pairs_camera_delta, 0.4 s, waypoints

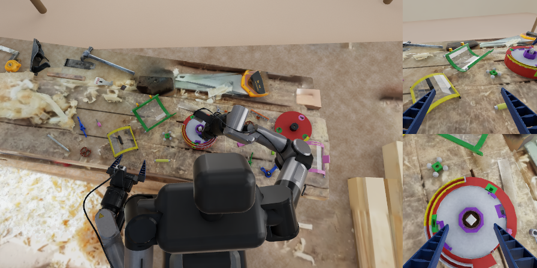R 10 -26 1249, -45 5 89, 43 -86 27, 71. L -304 115 1159, 22 -80 55, 97 22 -6, 101. Camera 1271, 1 -30 -95

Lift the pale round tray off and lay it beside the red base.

R: position x=-13 y=+3 z=+31 rotation rx=-0.5 ry=+0.0 rz=+0.1 grip=-5
